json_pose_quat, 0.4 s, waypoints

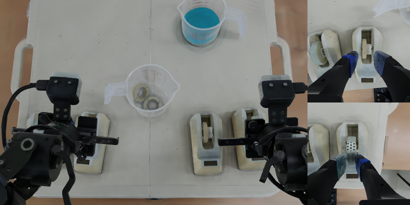R 299 -177 95, 41 0 -91, 4 -100 2, 11. L 306 138 97, 42 -5 -90, -11 -99 1, 22. Camera 157 -10 733, 29 3 -96, 0 -100 -3
{"right": {"position": [0.299, -0.177, 0.095], "rotation": [0.006, 0.977, 0.021, 0.210], "gripper": 0.011}, "left": {"position": [0.306, 0.138, 0.097], "rotation": [0.014, 0.975, -0.051, 0.218], "gripper": 0.022}}

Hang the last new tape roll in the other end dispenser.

{"right": {"position": [0.301, -0.177, 0.090], "rotation": [0.007, 0.977, 0.022, 0.212], "gripper": 0.000}}
